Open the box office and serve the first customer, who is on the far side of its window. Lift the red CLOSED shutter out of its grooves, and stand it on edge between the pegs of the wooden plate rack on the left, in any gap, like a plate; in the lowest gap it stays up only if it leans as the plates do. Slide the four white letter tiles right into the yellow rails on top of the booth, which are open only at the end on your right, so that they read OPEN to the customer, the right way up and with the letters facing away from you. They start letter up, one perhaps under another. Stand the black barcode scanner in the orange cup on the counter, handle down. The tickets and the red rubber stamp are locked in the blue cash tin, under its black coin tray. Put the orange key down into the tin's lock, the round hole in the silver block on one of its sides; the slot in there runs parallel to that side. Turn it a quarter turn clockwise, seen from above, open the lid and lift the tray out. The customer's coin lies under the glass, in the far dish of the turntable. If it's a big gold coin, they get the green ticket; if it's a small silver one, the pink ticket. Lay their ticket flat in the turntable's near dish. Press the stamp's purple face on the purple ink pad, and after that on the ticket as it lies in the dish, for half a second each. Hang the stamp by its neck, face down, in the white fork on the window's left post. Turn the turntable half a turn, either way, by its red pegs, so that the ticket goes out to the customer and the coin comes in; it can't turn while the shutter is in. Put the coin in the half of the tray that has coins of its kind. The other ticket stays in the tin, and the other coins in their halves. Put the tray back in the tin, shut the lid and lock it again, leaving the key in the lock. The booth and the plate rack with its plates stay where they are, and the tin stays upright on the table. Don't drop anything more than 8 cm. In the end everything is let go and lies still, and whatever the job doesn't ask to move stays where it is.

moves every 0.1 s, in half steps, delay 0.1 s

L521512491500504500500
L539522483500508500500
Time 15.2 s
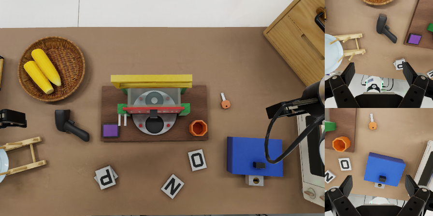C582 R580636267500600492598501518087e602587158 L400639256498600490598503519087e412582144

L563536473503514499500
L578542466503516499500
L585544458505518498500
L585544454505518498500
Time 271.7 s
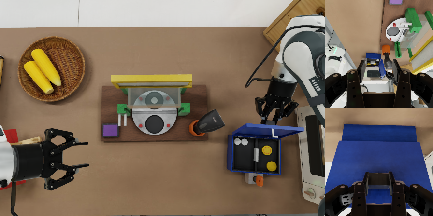C582 R594686262494558419600502495035e617635209 L451642239560580504493500600053e424583117

R499502493496498500520
R498500495497500501515
R499498497
R500496500
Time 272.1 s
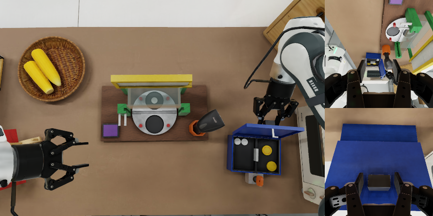C582 R593686261495557418600502496055e617635209 L451642239560580504493500600053e424583117

R500494500
R499494502
R497496501
R497496501
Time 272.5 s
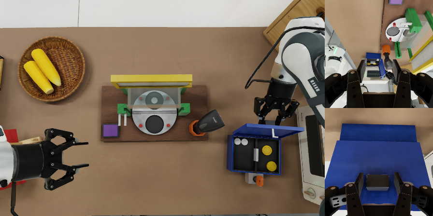C582 R594686261495557418600502495055e618635209 L451642239560580504493500600053e424583117

R497496501
R497496501
R498482515509502500500
R500466532519504499500
R503438540533504498500
R503416548546504496500
R505400532553502495500
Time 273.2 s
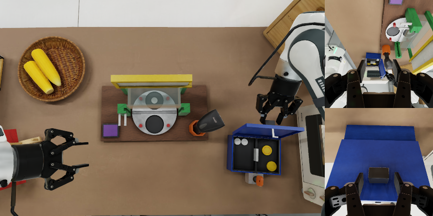C582 R593680265492566425600504493055e618629206 L451642239560580504493500600053e424583117

R508390514557500493500
R509414468551500491489
R508440431546498491489
R513474415535498490490
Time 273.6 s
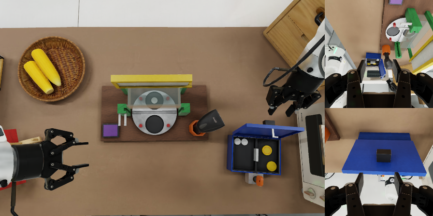C582 R592662268490584447599507491045e621612192 L451642239560580504493500600053e424583117

R515512394530498487488
R514540384528498486489
R513548381530498487489
R523562389534500484494
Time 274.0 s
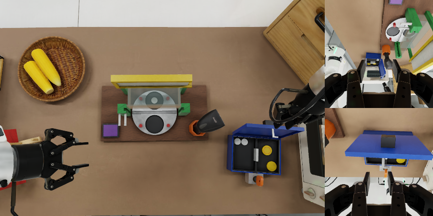C582 R589660256488590459599510493033e617594169 L451642239560580505493500600053e424583117

R530574400539502478495
R533572415545504472495
R536566431551504466500
R535554446553504463500e268530328
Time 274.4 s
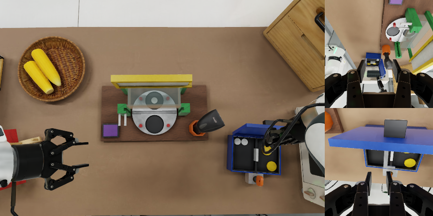C582 R588674244482592466598516492028e600586151 L451642239560580505493500600053e424583117

R530544457551502466500
R525538463542500473500
R523538471533498482500
R521536479527496488500
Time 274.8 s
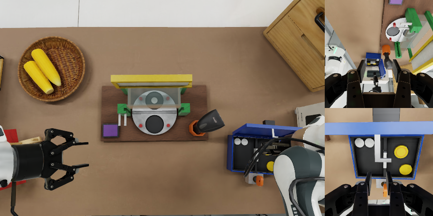C582 R590683237495599486600504491028e576588132 L451642239560580505493500600053e424583117

R514532487522496494500
R508526493518496496500
R504520497514496499500
R501516498514494499500
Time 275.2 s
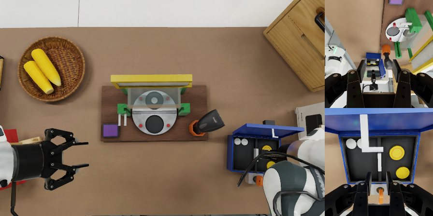C582 R592688235497600493600502491028e570591126 L451642239560580505493500600053e424583117

R498514499514494499500
R497512501514494499500
R496510500513494498500
R497504501510494499500
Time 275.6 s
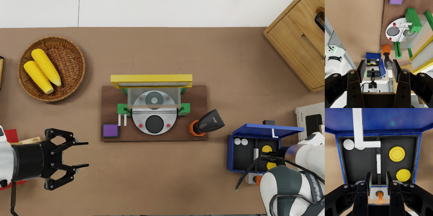C582 R592691234497600496600502491028e568592124 L451642239560580505493500600053e424583117

R496500503507494499500
R497496505507494499500
R495494509507494499500
R495494509506494501500
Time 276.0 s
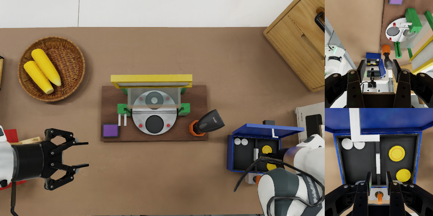C582 R592692233498600497600502490028e568593122 L451642239560580505493500600053e424583117

R495494509506494501500
R496494507506494501500
R498496503
hold
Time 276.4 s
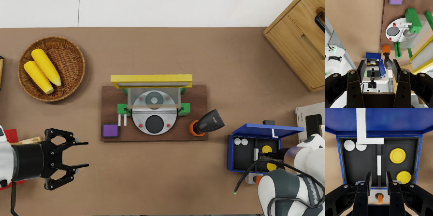C582 R592691234497600500600503493028e568593122 L451642239560580505493500600053e424583117

hold
hold
hold
hold
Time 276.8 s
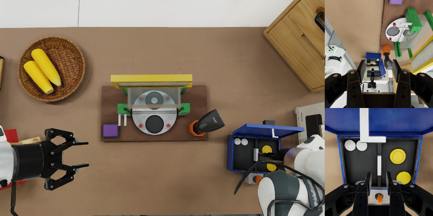C582 R592691234498600500600502494028e568593121 L451642239560580505493500600053e424583117

hold
R500524500
R500546500
R498564499
R496570500
R492564502
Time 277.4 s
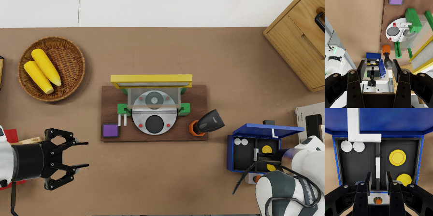C582 R592697234498600501600502493028e568593122 L451642239560580505493500600053e424583117

R493552505
R494536506
R496530507
R498526508
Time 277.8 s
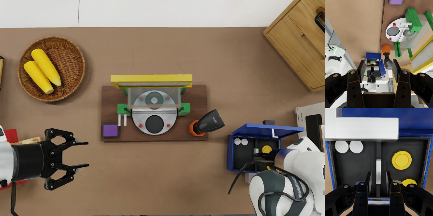C582 R592703233498600501600502494028e570591124 L451642239560580505493500600053e424583117

R498526508
R498526508
R496528507
R496526507
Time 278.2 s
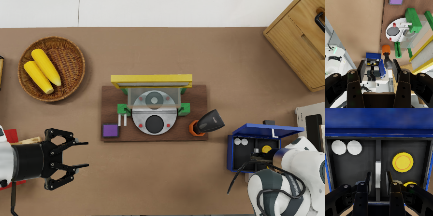C582 R592706233498600501600502494028e571591126 L451642239560580505493500600053e424583117

R496522507
R496514507
R496510507
R496508507
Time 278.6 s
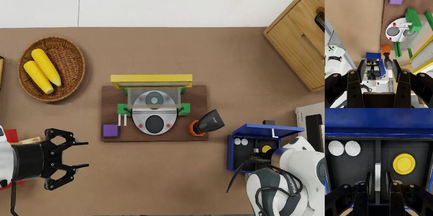C582 R592708233498600501600502494028e571590127 L451642239560580505493500600053e424583117

R496506507
R496506507
R496504507
R496502507
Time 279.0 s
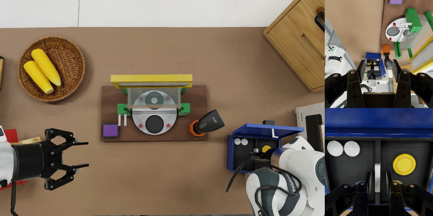C582 R592709233498600500600502494028e572590128 L451642239560580505493500600053e424583117

R494498506
R494496506
R496496503
hold
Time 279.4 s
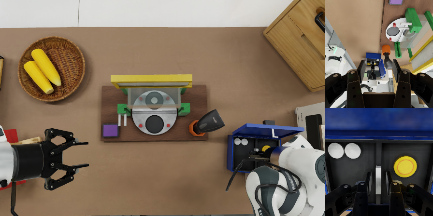C582 R591709235497600500600503494028e572590129 L451642239560580505493500600053e424583117

hold
hold
hold
hold
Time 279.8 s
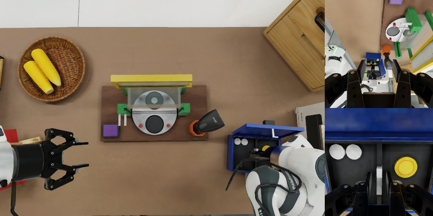C582 R591709235497600500600503493028e572590129 L451642239560580505493500600053e424583117

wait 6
R501500498498500499471
R501500498498500499471
R501500498499500497472
R502500501501500498488
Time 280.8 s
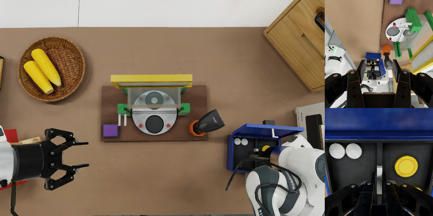C582 R591709234497600500600503493009e572590129 L451642239560580505493500600053e424583117

R503500499501500498491
R503500499501500498491
R503500499501500498491
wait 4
R503486499
R503472499
R502458501
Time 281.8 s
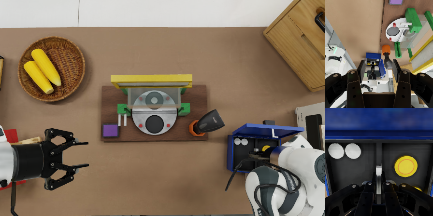C582 R592708234498600500600502493009e571591128 L451642239560580505493500600053e424583117

R500446500
R498426503
R500414504
R493400505
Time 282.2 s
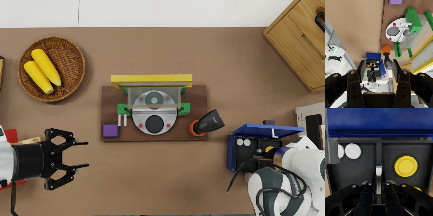C582 R592702234499600500600501493009e569592125 L451642239560580505493500600053e424583117

R486390504
R458412493
R432436483
R419460478e498512453
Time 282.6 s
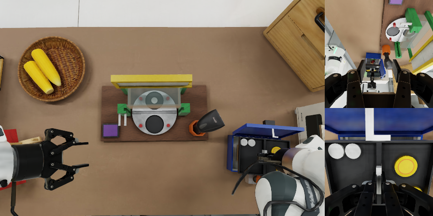C582 R590689234499600500600501493009e566594119 L451642239560580505493500600053e424583117

R410476473e501512453
R404482472
R401484472501500507491
R398490473501500507491
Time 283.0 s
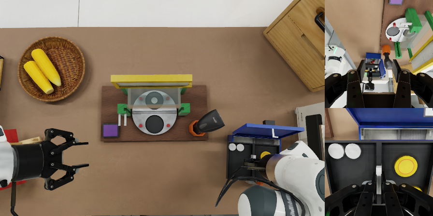C582 R576686229501600500600499494009e565597111 L451642239560580505493500600053e424583117

R397496475501500507491
R397498475499500506491
R397508475499500506491
R397516475501500507491
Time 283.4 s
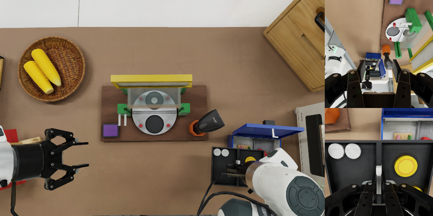C582 R562687224501600500600499494009e564599106 L451642239560580505493500600053e424583117

R399522476500502509491
R406536480501502507491e505498496
R412546485501500507491
R416556490502500508491
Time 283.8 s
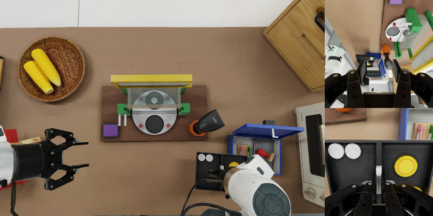C582 R550692219502600499600498493009e564601103 L451642239560580505493500600053e424583117

R421566490501500510491
R425574491500500512491
R431572492499500511491
R443570496499502511491
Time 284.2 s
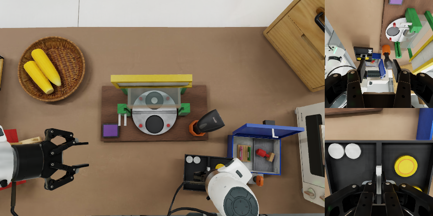C582 R541703216503600500600497494009e562602104 L451642239560580505493500600053e424583117

R455560503499502511491
R466544508499502511491
R473538512499502513491
R476532514499502513491
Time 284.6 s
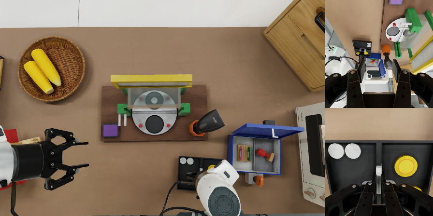C582 R537711215503600500600497494009e561601106 L451642239560580505493500600053e424583117

R477530512499502513491
R480520512499500511491
R480516512499500511491
R480516512500500512491
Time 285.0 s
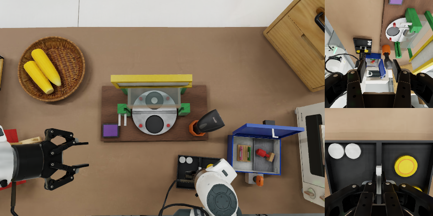C582 R537714215503600500600497493009e561601108 L451642239560580505493500600053e424583117

R478516511500500512491
R478518511500500512491
R480518512499498511491
R480514512499498511491
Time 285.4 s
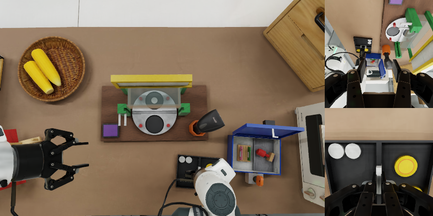C582 R537717215503600500600497493009e560601110 L451642239560580505493500600053e424583117

R480508512500498512491
R478504511500498512491
R479502509500498512491
R479502509500498512491
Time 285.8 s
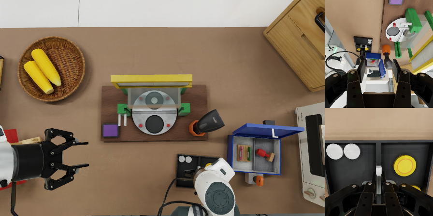C582 R537718216503600500600497493009e560600111 L451642239560580505493500600053e424583117

R481502510499498511491
R484500507500498509491
R487500507498498508491
R489500503499498506491e512488516
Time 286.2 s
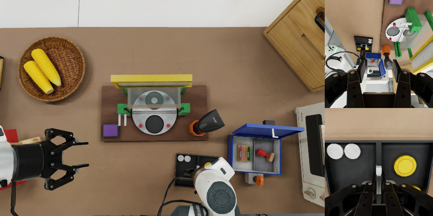C582 R536718216500600500600500492009e561600112 L451642239560580505493500600053e424583117

R491500500
R494500499
R495500497
R497500496
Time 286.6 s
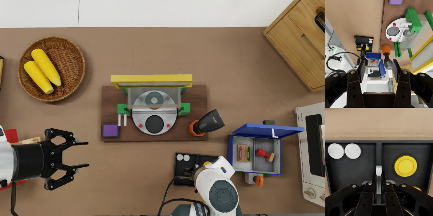C582 R535718217498600500600502492009e562598113 L451642239560580505493500600053e424583117

R497500496
R497500496
R499500497498498499519
R499500497498498499519
R500500496498500499519
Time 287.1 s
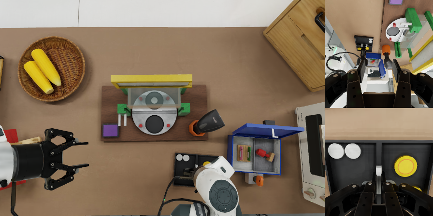C582 R534718217497600500600503493014e562598114 L451642239560580505493500600053e424583117

R503498499499500497509
R505498503
R505496503
R506498501
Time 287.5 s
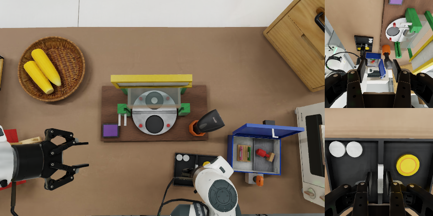C582 R534719216497600499600503494028e562598114 L451642239560580505493500600053e424583117

R506498501
R506498501
R504498500
R504498500
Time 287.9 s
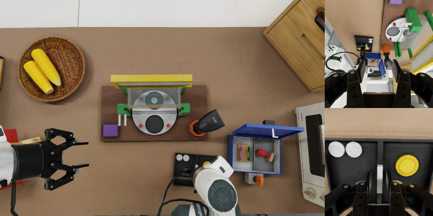C582 R534719217498600500600502494028e562598114 L451642239560580505493500600053e424583117

R504478500
R504456500
R506424501
R507402499
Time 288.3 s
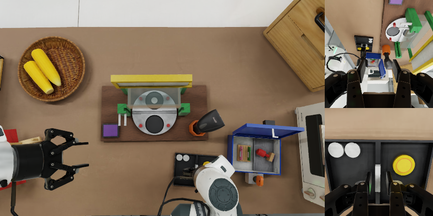C582 R535714217498600498600501494028e563598112 L451642239560580505493500600053e424583117

R531404506506500501500
R558414511512500500500
R581442515514500499500
R592468515514498499500
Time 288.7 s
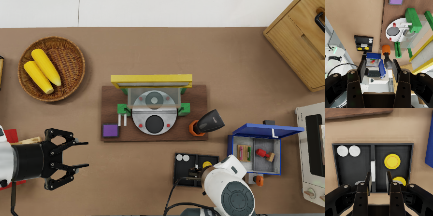C582 R541700221498600502600502492028e564599107 L451642239560580505493500600053e424583117

R592486512513496501500
R595494514514496499494
R595496518514494499494
R591498518516494500495e519496483
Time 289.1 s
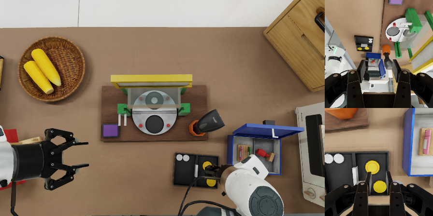C582 R555697224499600507600502491022e565600104 L451642239560580505493500600053e424583117

R591498521516494500500e521494487
R587498521516494500500
R577500518513494501500
R562502512512494500500
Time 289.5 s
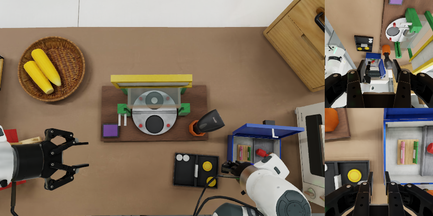C582 R567696228499599513600502491022e566600103 L451642239560580505493500600053e424583117

R552502509510494499500
R546504507510494499500
R542504507510494499500
R537504507507494499500
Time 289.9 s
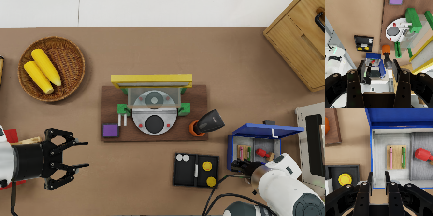C582 R573695230499599516600502492022e566599103 L451642239560580505493500600053e424583117

R534506505507496499500
R531506506507496499500
R533506507507496499500
R533506507505496498500
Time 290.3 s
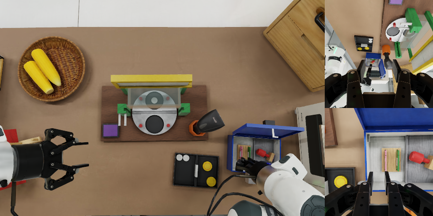C582 R576695231499598518600502492022e567599103 L451642239560580505493500600053e424583117

R529506505505496498500
R521508503504496500500
R518508501504496500500
R514508499503494499500
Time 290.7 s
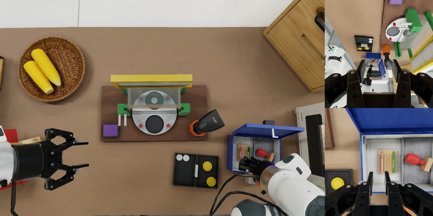C582 R578694231500598519600502491022e566599104 L451642239560580505493500600053e424583117

R512508500503494499500
R512508500
R510508499
R505506498
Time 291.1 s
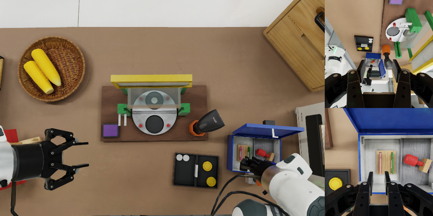C582 R580695231500598520600501493022e567599104 L451642239560580505493500600053e424583117

R498504499
R494502499
R491502500
R491500500
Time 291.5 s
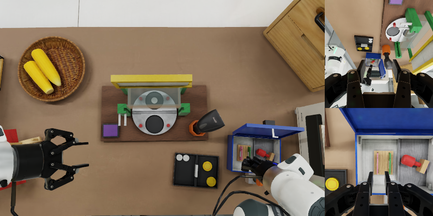C582 R581695231500598520600501494022e567599104 L451642239560580505493500600053e424583117

R494502499
R496502500
hold
hold
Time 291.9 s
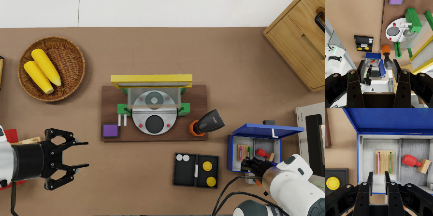C582 R580695231500598520600501495022e567599103 L451642239560580505493500600053e424583117

hold
hold
hold
hold
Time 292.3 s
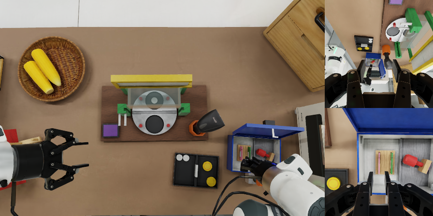C582 R580696231499598520600502494022e568598104 L451642239560580505493500600053e424583117

hold
R499524506
R500550512
R499570513
R499576513
R501570514
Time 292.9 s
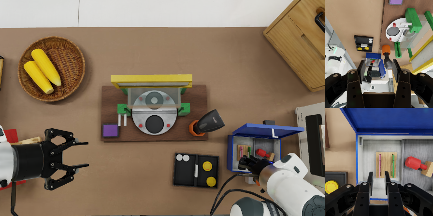C582 R579703232499598521600502494022e569596108 L451642239560580505493500600053e424583117

R503558515
R501542514
R502534513
R503528511
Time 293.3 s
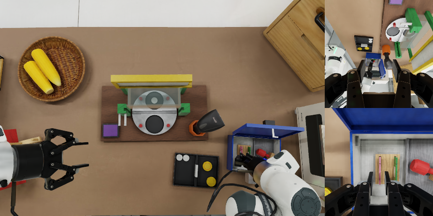C582 R579710233499598520600503494022e571593115 L451642239560580505493500600053e424583117

R503524511
R501524510
R501524510
R501524510
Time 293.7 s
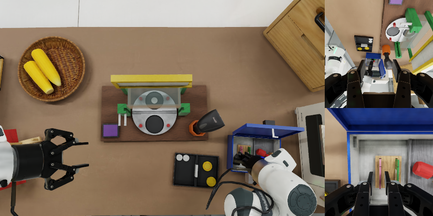C582 R579713234499598520600503494022e572591119 L451642239560580505493500600053e424583117

R502520508
R503514506
R503508506
R503504506
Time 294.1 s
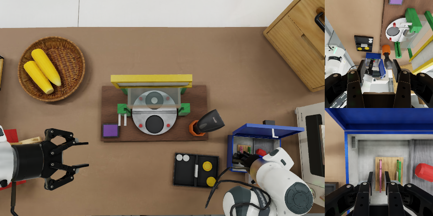C582 R579715234499598520600503493022e573591122 L451642239560580505493500600053e424583117

R503502506
R502500505
R502498505
R500496504
